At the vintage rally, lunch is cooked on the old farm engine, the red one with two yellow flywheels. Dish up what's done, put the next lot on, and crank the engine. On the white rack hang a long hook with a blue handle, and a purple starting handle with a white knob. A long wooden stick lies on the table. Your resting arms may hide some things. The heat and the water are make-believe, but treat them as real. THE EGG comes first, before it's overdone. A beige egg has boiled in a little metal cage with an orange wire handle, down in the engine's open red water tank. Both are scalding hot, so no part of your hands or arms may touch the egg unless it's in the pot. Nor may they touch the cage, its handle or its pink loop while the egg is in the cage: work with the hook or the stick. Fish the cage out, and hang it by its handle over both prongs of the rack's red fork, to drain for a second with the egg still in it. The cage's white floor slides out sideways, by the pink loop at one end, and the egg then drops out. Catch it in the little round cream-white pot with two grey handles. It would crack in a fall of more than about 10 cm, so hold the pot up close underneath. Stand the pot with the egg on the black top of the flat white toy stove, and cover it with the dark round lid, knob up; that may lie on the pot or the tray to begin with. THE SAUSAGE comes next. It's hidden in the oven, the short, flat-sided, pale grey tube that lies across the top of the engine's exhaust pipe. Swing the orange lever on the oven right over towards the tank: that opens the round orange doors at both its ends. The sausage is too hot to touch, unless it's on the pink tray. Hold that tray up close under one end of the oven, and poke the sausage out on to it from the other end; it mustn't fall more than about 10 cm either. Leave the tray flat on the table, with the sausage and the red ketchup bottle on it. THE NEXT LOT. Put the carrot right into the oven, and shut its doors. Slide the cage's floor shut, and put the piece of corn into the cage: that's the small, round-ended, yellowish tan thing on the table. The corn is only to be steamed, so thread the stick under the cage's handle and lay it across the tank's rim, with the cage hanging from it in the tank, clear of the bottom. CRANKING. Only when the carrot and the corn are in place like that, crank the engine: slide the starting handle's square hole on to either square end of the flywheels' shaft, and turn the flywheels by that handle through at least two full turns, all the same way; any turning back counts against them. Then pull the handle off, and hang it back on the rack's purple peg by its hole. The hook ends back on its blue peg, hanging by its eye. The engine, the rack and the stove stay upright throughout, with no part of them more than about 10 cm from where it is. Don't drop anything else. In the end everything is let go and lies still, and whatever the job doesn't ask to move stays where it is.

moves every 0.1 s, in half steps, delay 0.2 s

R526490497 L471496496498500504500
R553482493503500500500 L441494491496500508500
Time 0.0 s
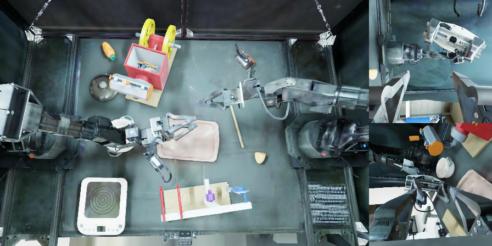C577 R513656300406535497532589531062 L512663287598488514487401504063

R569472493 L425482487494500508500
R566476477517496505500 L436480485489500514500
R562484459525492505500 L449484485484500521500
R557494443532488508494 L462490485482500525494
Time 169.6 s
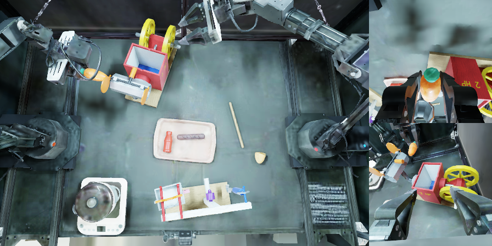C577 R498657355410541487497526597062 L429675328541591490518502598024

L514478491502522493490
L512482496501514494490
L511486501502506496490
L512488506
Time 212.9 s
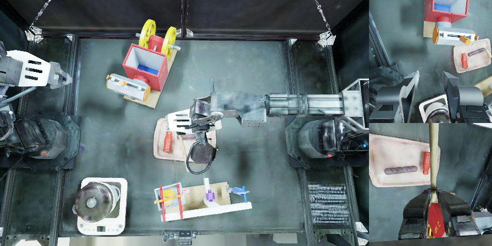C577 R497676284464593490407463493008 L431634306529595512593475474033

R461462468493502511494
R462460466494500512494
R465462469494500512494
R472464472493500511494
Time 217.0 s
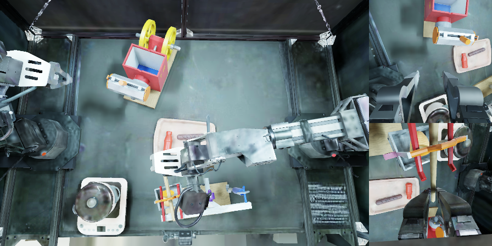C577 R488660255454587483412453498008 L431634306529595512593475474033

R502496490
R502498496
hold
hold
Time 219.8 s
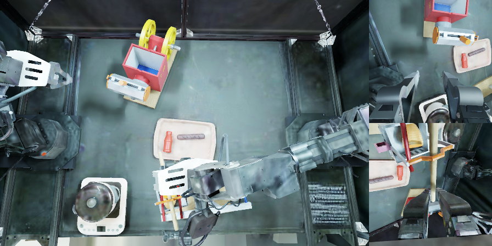C577 R489644254448585506415449486008 L431634306529595512593475474033

R497510497
R497504497
R499504498
hold
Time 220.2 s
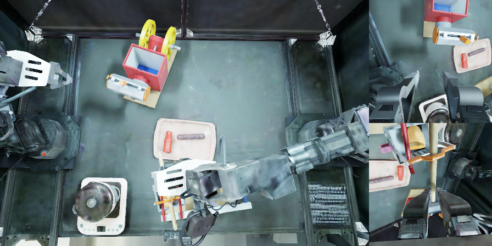C577 R489646254448585507415450485008 L431634306529595512593475474033

hold
hold
hold
hold
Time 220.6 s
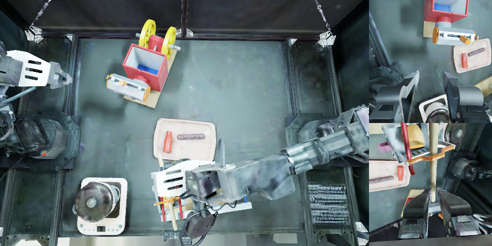C577 R489646254449586507415450485008 L431634306529595512593475474033

hold
hold
hold
hold
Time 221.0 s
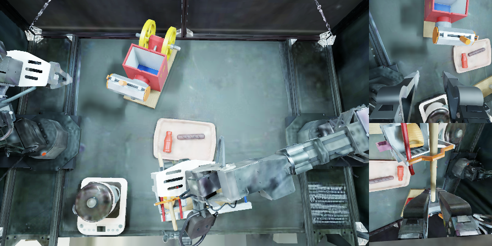C577 R489646254449586507415450484008 L431634306529595512593475474033

hold
hold
hold
hold
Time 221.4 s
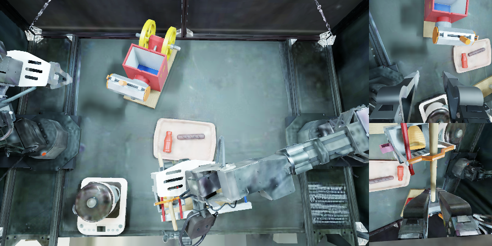C577 R488646254449585507415450484008 L431634306529595512593475474033

hold
hold
hold
hold
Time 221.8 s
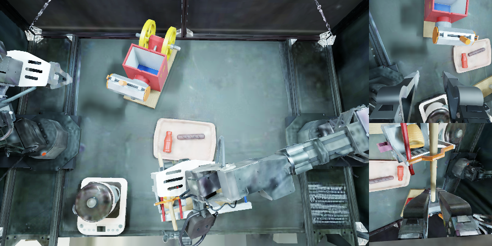C577 R488646254449586507415450484008 L431634306529595512593475474033

hold
hold
hold
hold
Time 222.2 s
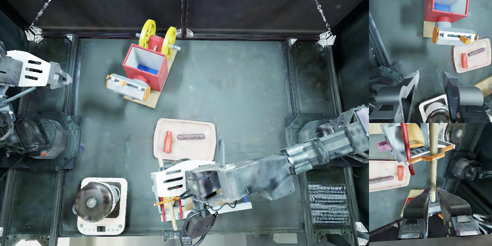C577 R488646254449586507415450484008 L431634306529595512593475474033

hold
hold
hold
hold
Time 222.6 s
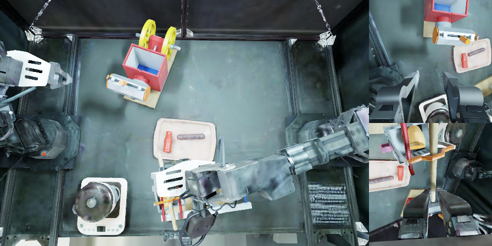C577 R488646254449586507415450484008 L431634306529595512593475474033

hold
hold
hold
hold
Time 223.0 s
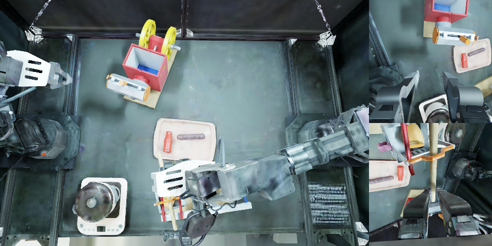C577 R488646254449586507415450484008 L431634306529595512593475474033

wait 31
R501498507
R499498508
R500500513
R500500516
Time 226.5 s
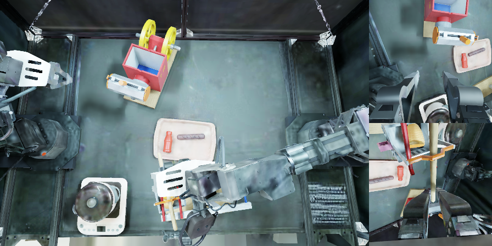C577 R488646254449586507415450484008 L431634306529595512593475474033

R499498527
R500498531
R500498544
R500494551
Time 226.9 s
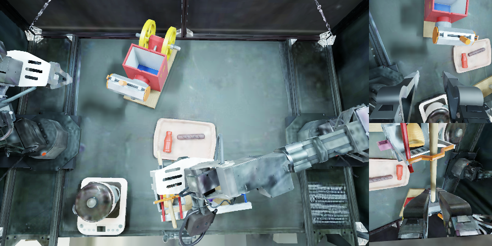C577 R488646256449585507415450483008 L431634306529595512593475474033

R498488561
R499488568498504501494
R499482575497506503494
R500478580498508504494
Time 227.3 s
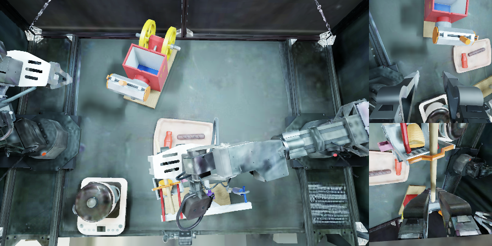C577 R487646264449586507415451483008 L431634306529595512593475474033

R501472584498510504494
R503468583498512504494
R503470564498510504494
R506464565499510506494
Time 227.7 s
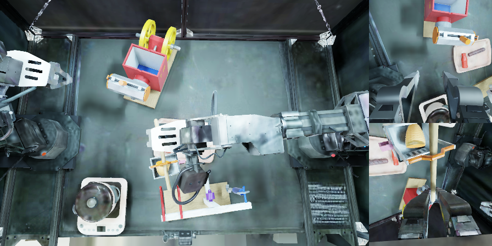C577 R486645277449586509414450487008 L431634306529595512593475474033

R509462568499510506494
R508460561499510508494
R509458568499512508494
R510456569499512508494
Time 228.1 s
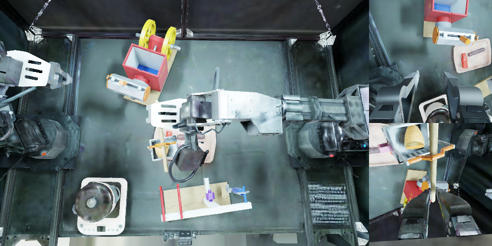C577 R486641288448585512414449492008 L431634306529595512593475474033

R510458559499510508494
R511458564499512508494
R513456567499512508494
R511460558499510508494
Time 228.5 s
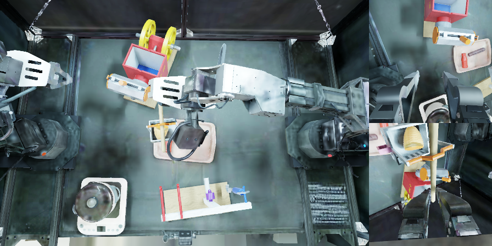C577 R486637298447583515416447497008 L431634306529595512593475474033

R512460565499512508494
R512458568500512510494
R510466559501510507494
R510472566501512507494
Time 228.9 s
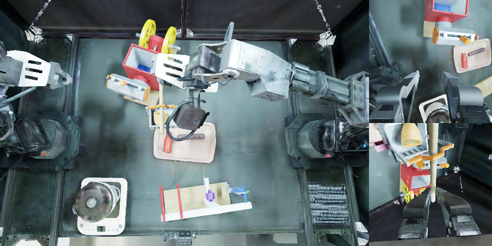C577 R487632308445581518417444502008 L431634306529595512593475474033

R507474572499512506494
R505484560500510503494
R504488569499512506494
R501492574499512506494
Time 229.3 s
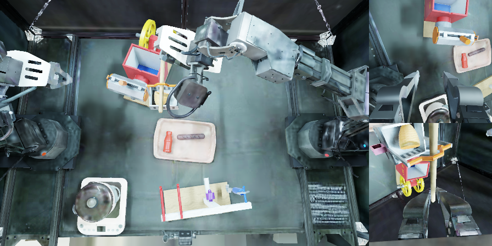C577 R488627320443579522420440507008 L431634306529595512593475474033

R498494564499510506494
R496500571499512506494
R490506573499514506494
R491508562501512504494
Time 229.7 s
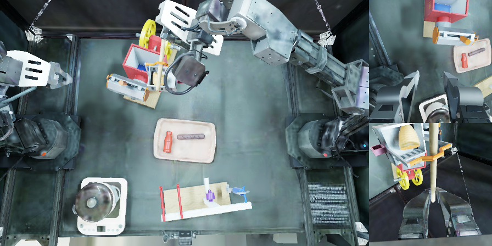C577 R489625331442577526423438512008 L431634306529595512593475474033

R485516561501512504494
R477524567501516507494
R481524556499514506494
R479528556501516507494
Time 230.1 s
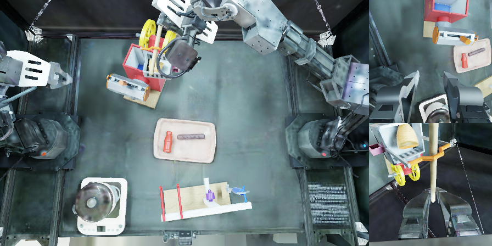C577 R486627341442575531425436515008 L431634306529595512593475474033

R471536560502516509494
R475532549501514507494
R475536549501514507494
R474538550501516507494
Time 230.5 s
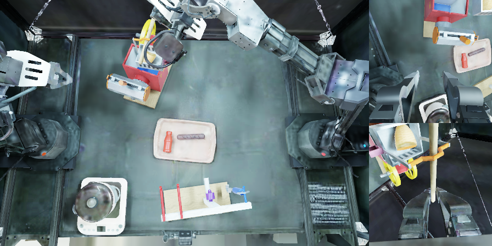C577 R481633350442573536428433520008 L431634306529595512593475474033

R478532546501514507494
R485526538502512506494
R487524534502510506494
R488522530501510507494
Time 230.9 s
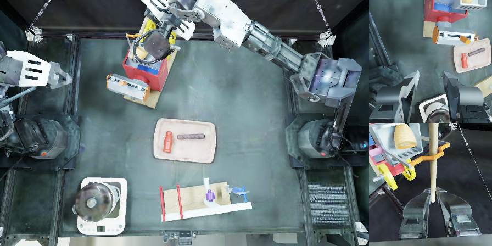C577 R477640356443571540432431525008 L431634306529595512593475474033

R493518523499508506494
R498514520500506503494
R500520516
R501522514
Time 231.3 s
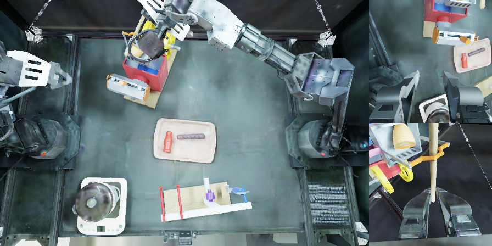C577 R474643359442569543434429526008 L431634306529595512593475474033

R503518513498506501494
R504518512498506501494
R506518511
R506518508
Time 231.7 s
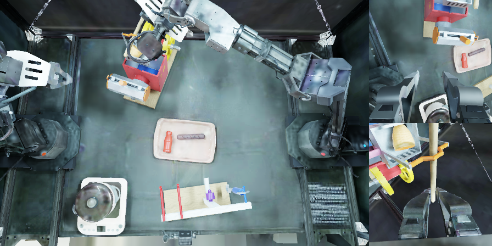C577 R473646360442569544435429526008 L431634306529595512593475474033

R506508508
R506500508
R508498506
R508496506
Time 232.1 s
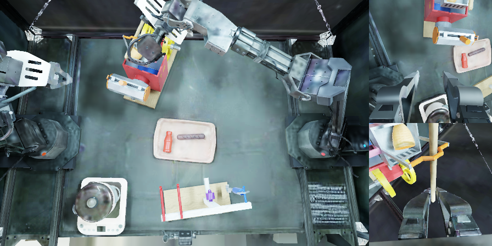C577 R473649361443570544434429527008 L431634306529595512593475474033

R508496506
R508494506
R506492508
R507490505
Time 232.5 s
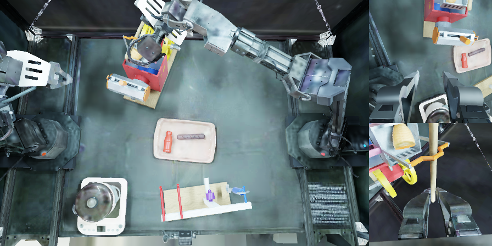C577 R473650361443570544434430527008 L431634306529595512593475474033

R504490502
R502490499
R500488497
R502490499
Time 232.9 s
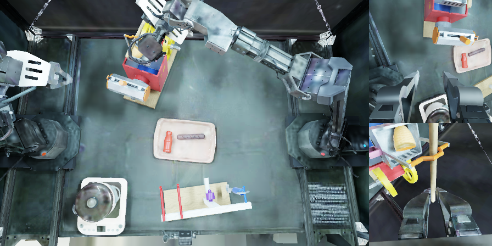C577 R474651362444570544435430528008 L431634306529595512593475474033

R500494500
hold
hold
hold
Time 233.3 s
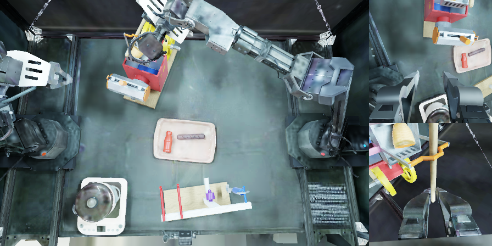C577 R474649362443569544435429528008 L431634306529595512593475474033

hold
hold
hold
hold
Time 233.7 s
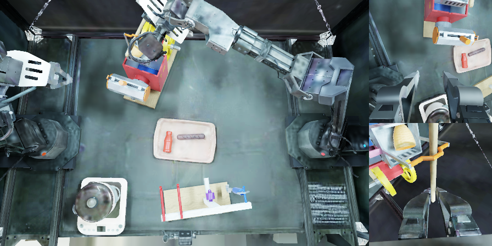C577 R474649362443569544435429528008 L431634306529595512593475474033

hold
hold
hold
hold
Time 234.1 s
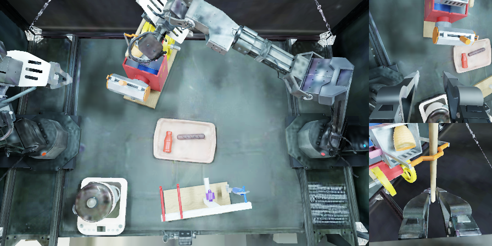C577 R474649362443569544435429528008 L431634306529595512593475474033

hold
hold
hold
hold
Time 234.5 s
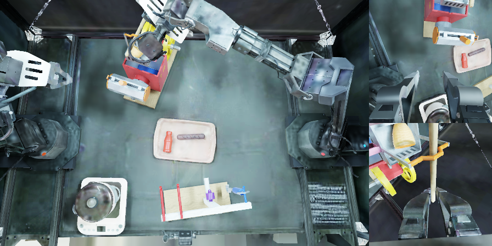C577 R474649362443569544435429528008 L431634306529595512593475474033

hold
hold
hold
hold
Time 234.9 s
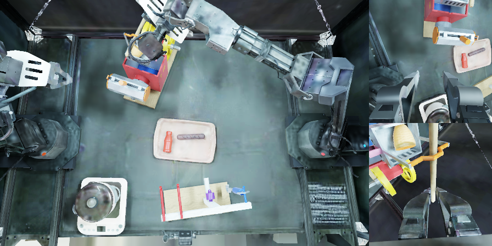C577 R474649362443569544435429528008 L431634306529595512593475474033

hold
hold
hold
R500504500
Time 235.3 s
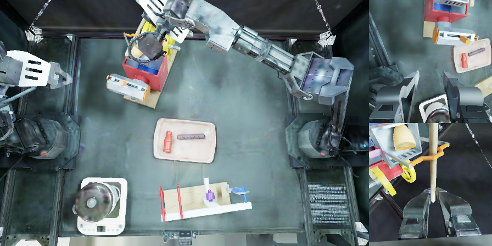C577 R474649362443569544435429528008 L431634306529595512593475474033

hold
hold
hold
hold
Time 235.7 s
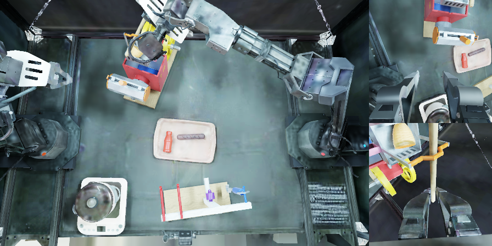C577 R474649362443569544435429528008 L431634306529595512593475474033

hold
hold
hold
hold
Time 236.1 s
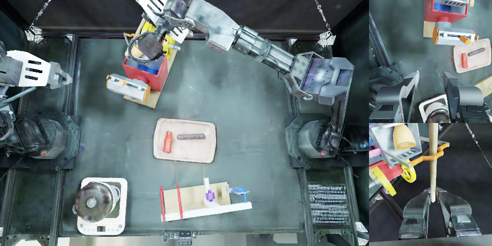C577 R474649362443569544435429528008 L431634306529595512593475474033

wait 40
R500508500
R500518503498498501494
R500530500
R502534499
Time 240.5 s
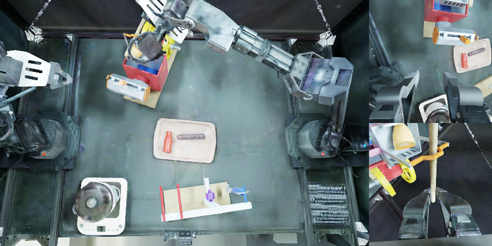C577 R474650362443569544436429528008 L431634306529595512593475474034

R505532503
R507526502
R506524501
R507522499
